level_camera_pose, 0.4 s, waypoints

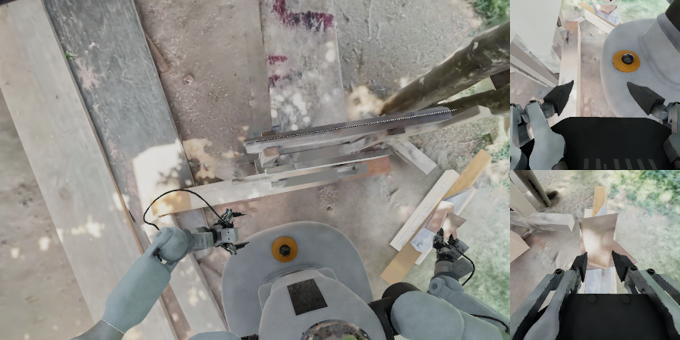R 741 1368 -166, 41 72 56, 81 0 -59, 42. L -27 1208 -132, 71 69 8, 11 1 -99, 91. Camera 1524, 0 100 6, 100 0 0
R685842209541572556581500441042 L493802217571569508511501401091

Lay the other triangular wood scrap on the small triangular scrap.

R687845209542571556581500441000 L493802217571569508511500401092
